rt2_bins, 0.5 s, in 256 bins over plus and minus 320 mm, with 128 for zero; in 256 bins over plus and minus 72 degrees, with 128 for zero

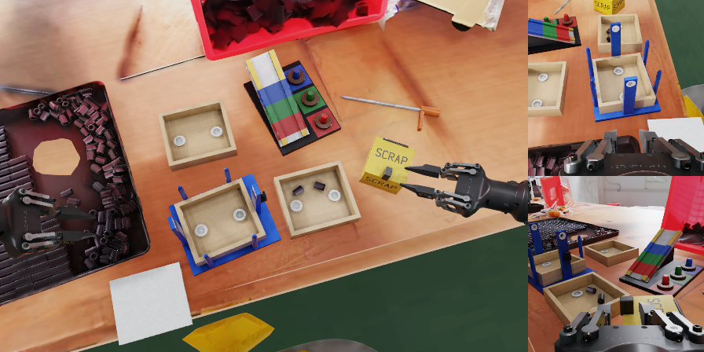R 409 -243 92, 56 77 -31, 80 -60 -4, 31. L 445 293 172, -2 -64 -77, -100 3 0, 26. Camera 210 80 837, 34 -9 -94, -27 -96 0

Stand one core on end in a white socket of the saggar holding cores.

0 137 159 122 87 154 125 189 128 128 128 128 128 128 190
